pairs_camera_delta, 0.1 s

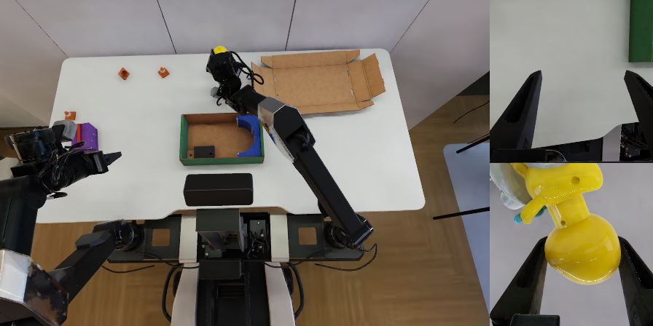R -76 -353 881, -19 -79 58, -91 -8 -41, 56. L -355 -17 687, 19 -29 94, 97 -10 -23, 72. Camera 820, 0 -31 -95

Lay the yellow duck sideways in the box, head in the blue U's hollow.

R: position x=+3 y=+0 z=-34 rotation rx=-2.6 ry=-2.0 rz=+0.7 grip=-41 | L: position x=+0 y=+0 z=+0 rotation rx=+0.0 ry=+0.0 rz=+0.0 grip=+1
